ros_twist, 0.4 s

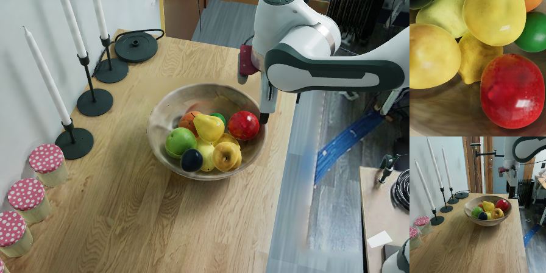R 436 -253 186, 0 0 -100, 9 -100 0, 80. Camera 455 521 1087, 10 -59 -80, -99 -16 0

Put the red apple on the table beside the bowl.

twist: {linear: {x: 0.054, y: 0.001, z: -0.055}, angular: {x: 0.00, y: 0.00, z: 0.00}}
gripper: {position: 0.080}
